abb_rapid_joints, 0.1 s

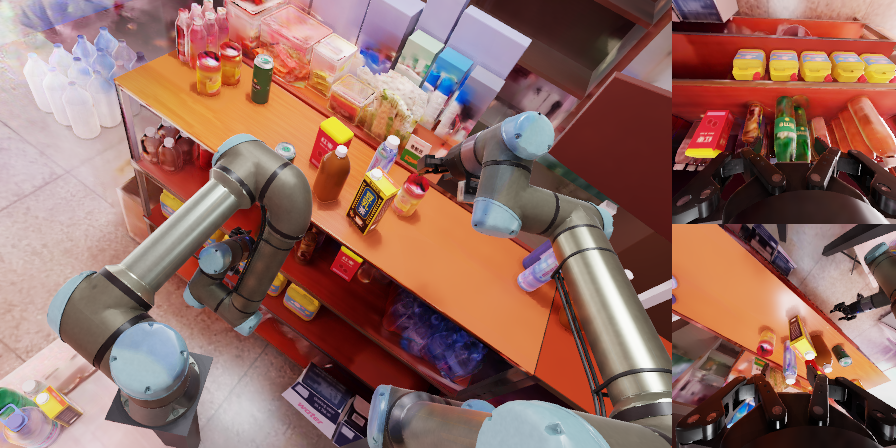R joints 90 -104 113 -129 -85 -11, 501 -145 1129, 49 10 -87, -23 97 -2, 63. L joints 65 -12 126 -254 -88 -1, 533 213 594, 71 -29 -64, 38 93 0, 87. Camera -169 152 1730, 59 -12 -79, 15 -95 26
T_ROB_R: MoveAbsJ [90.2,-104.2,112.5,-128.5,-85.0,-11.1], vmax, fine, tool0;
T_ROB_R: g_MoveTo 62.6;
T_ROB_L: MoveAbsJ [64.9,-12.0,126.0,-254.5,-88.3,-1.3], vmax, fine, tool0;
T_ROB_L: g_MoveTo 87.0;

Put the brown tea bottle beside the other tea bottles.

T_ROB_R: MoveAbsJ [96.6,-95.5,109.2,-133.9,-85.4,-10.3], vmax, fine, tool0;
T_ROB_R: g_MoveTo 62.2;
T_ROB_L: g_MoveTo 87.4;
